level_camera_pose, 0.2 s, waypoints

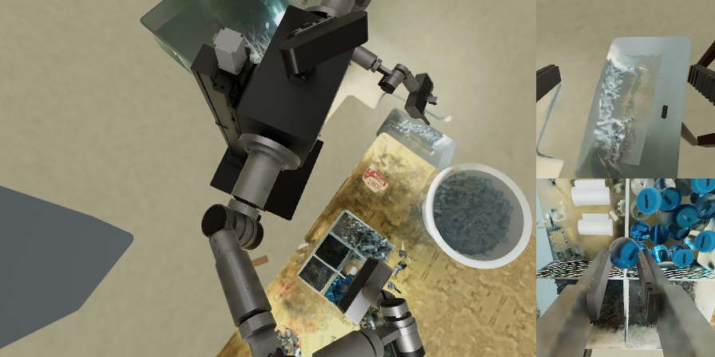R 246 894 -149, 0 100 0, -60 0 -80, 19. L 713 1157 504, 71 65 -27, -38 2 -92, 92. Base. Head -40 52. Camera 972, 0 98 18, 100 0 0
R561723213500600500440500420019 L678789376571565473462502408092 B500500500 E500500

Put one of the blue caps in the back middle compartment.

R563727219500600500441500419000
